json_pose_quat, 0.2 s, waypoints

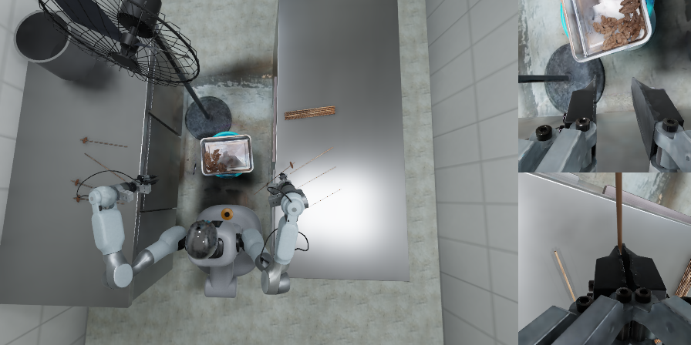R 369 -361 930, 52 8 -85, 79 33 51, 2. L 336 314 838, 38 -43 -82, -88 11 -47, 23. Camera 238 -254 2109, 11 1 -99, 3 -100 0
{"right": {"position": [0.369, -0.361, 0.930], "rotation": [0.196, 0.546, 0.793, 0.188], "gripper": 0.002}, "left": {"position": [0.336, 0.314, 0.838], "rotation": [0.016, -0.596, 0.745, -0.299], "gripper": 0.023}}

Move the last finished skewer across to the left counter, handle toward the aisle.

{"right": {"position": [0.375, -0.343, 0.929], "rotation": [0.180, 0.547, 0.791, 0.208], "gripper": 0.000}, "left": {"position": [0.339, 0.302, 0.839], "rotation": [0.006, -0.587, 0.742, -0.324]}}
